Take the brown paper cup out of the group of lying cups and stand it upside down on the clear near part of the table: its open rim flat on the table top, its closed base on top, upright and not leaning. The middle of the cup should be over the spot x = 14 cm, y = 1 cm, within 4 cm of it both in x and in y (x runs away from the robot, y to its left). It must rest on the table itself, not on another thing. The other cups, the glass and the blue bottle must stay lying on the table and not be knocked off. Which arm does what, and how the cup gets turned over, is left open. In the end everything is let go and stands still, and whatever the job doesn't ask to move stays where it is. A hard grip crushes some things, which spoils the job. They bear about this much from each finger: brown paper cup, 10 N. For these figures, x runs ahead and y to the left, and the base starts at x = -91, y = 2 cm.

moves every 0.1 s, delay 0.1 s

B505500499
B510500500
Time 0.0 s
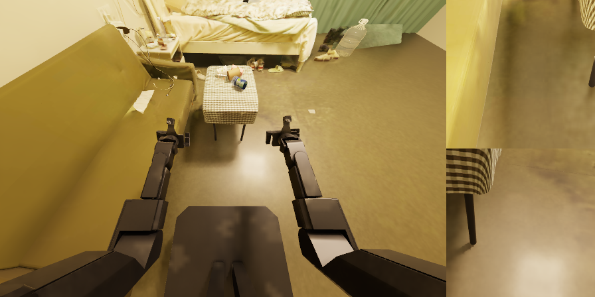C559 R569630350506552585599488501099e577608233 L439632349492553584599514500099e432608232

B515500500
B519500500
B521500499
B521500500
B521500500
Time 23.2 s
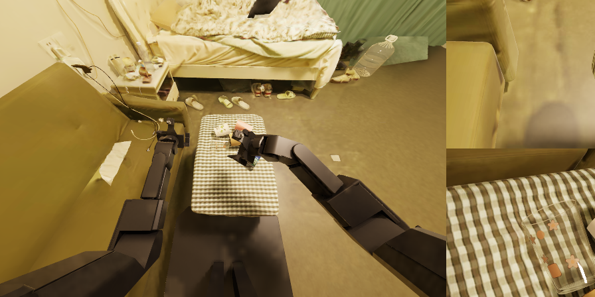C559 R506614311428554543538478590080e600596244 L439632349492553584599514500099e432608231

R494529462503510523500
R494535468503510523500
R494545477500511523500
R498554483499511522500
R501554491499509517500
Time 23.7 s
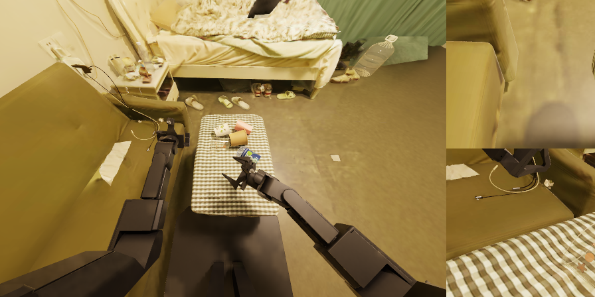C559 R503626298421512560559492580080e595602218 L439632349492553584599514500099e432608231

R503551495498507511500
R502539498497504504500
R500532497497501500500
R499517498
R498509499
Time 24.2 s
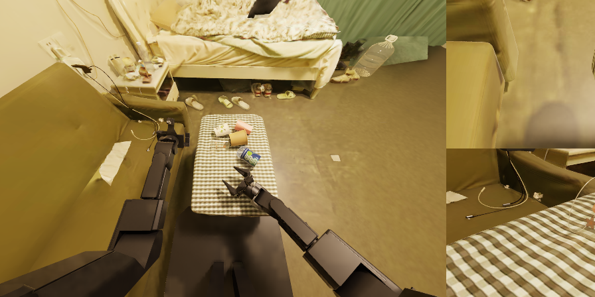C559 R505642296424505564564500576080e589604215 L439632349492553584599514500099e432608231

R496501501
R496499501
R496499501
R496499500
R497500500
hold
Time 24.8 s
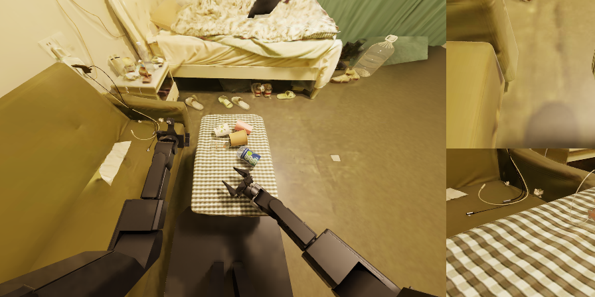C559 R504642297424505564564500577080e589605215 L439632349492553584599514500099e432608231

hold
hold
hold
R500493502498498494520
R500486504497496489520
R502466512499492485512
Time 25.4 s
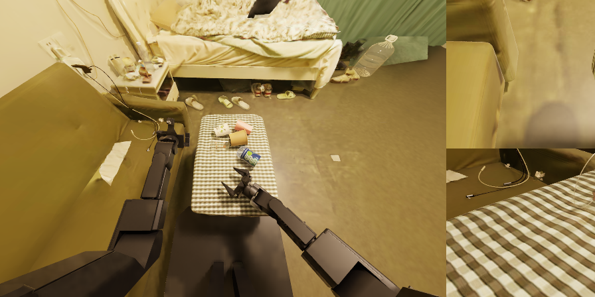C559 R502643297423515562563498578098e590604218 L439632349492553584599514500099e432608231

R508460518498490478500
R510455527499489477500
R507455529499489478500
R507463532499489478500
R508469531498488477500
